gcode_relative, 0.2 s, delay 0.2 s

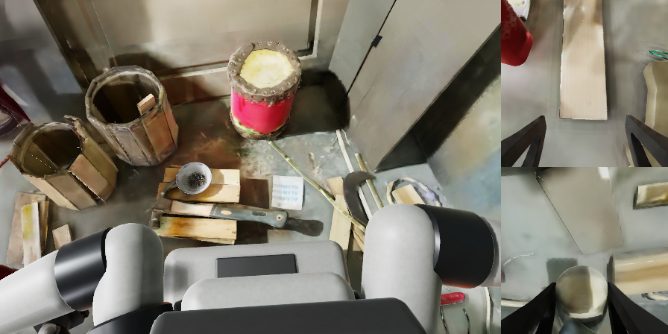R 164 -527 84, 2 -26 -97, 100 10 -1, 42. L 92 530 64, 58 25 -78, 40 -92 0, 68. Camera 14 21 990, 45 -3 -89, -7 -100 0

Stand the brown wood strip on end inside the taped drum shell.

T1 G91 G1 X36.3 Y39.9 Z7.4 A1.9 B-0.9 C10.5 S0.0
T2 G91 G1 X3.9 Y1.0 Z-10.7 A0.0 B0.0 C0.0 S69.6
